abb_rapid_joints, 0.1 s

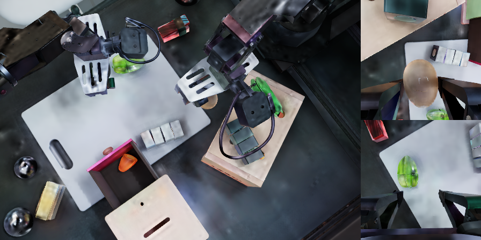R joints 15 30 -17 -6 68 45, -118 47 97, 5 17 -98, 88 -47 -3, 60. L joints 9 -17 37 1 55 -80, 50 170 143, 5 -24 -97, -3 -97 23, 38. Camera 164 30 794, -15 11 -98, 57 82 1
T_ROB_R: MoveAbsJ [14.6,29.8,-17.2,-6.0,67.8,45.0], vmax, fine, tool0;
T_ROB_R: g_MoveTo 60.4;
T_ROB_L: MoveAbsJ [9.4,-16.6,36.7,1.3,55.4,-80.3], vmax, fine, tool0;
T_ROB_L: g_MoveTo 37.8;

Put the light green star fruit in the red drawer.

T_ROB_R: MoveAbsJ [15.4,31.2,-20.0,-6.9,68.2,42.4], vmax, fine, tool0;
T_ROB_R: g_MoveTo 60.9;
T_ROB_L: g_MoveTo 27.7;
